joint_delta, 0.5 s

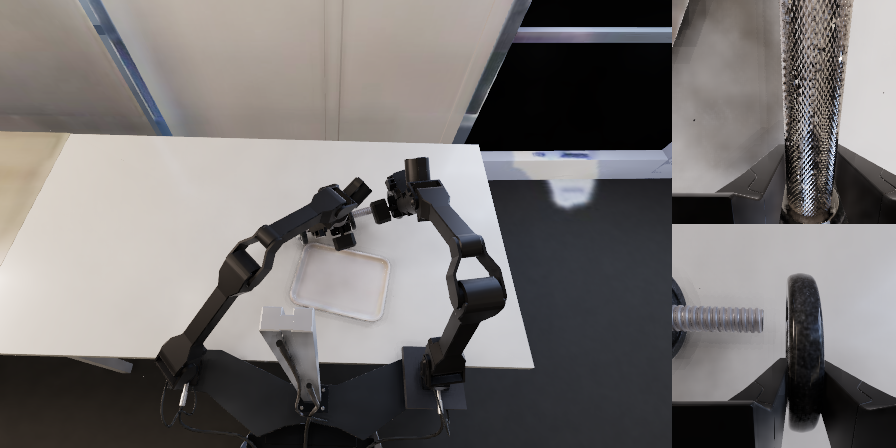R joints 9 103 72 -27 -3 -13, 441 -231 134, 52 13 -85, 35 -93 8, 11. L joints -45 145 128 -54 -16 -150, 434 -60 48, 42 -1 -91, 87 31 39, 22. Camera -125 -49 985, 50 -1 -86, 2 -100 2

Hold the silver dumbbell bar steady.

R502535510526501504489 L501500504498501501480
